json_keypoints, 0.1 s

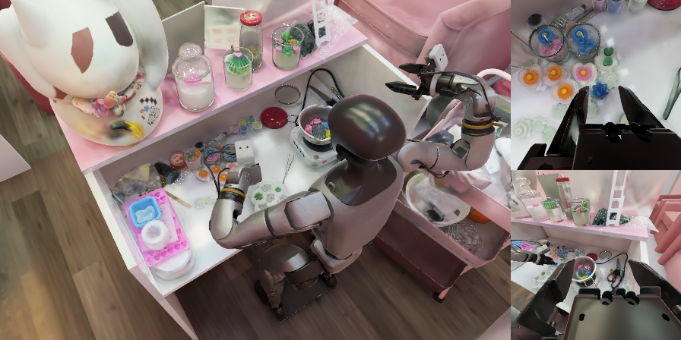R 165 -280 331, 88 36 -31, 36 -93 -5, 82. L 291 114 46, 56 -22 -80, -38 -92 -1, 42. Camera -235 423 1005, 45 -30 -84, -55 -84 1
{"right": {"points": [59.3, -322.8, 368.4, 146.9, -232.7, 333.8, 183.4, -327.6, 328.8]}, "left": {"points": [224.2, 140.1, 141.9, 278.9, 85.1, 45.2, 302.9, 142.7, 46.1]}}

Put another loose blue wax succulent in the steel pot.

{"right": {"points": [59.3, -322.7, 368.5, 146.8, -232.4, 333.9, 183.4, -327.3, 328.8]}, "left": {"points": [219.7, 140.5, 141.9, 275.7, 85.7, 45.6, 297.8, 145.1, 45.6]}}
